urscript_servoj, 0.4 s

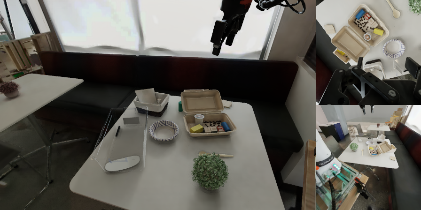R joints -7 -24 -1 -137 -8 124 1, 460 -90 429, 17 -14 -98, 10 99 -13, 83. Camera 281 454 580, 55 -62 -56, -78 -63 -6
servoj([-0.1165, -0.4227, -0.0258, -2.3862, -0.1480, 2.1562, 0.0131])
rq_move(12)

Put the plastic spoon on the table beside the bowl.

servoj([-0.0755, -0.4170, -0.0813, -2.5429, -0.1128, 2.2902, -0.1912])
rq_move(162)
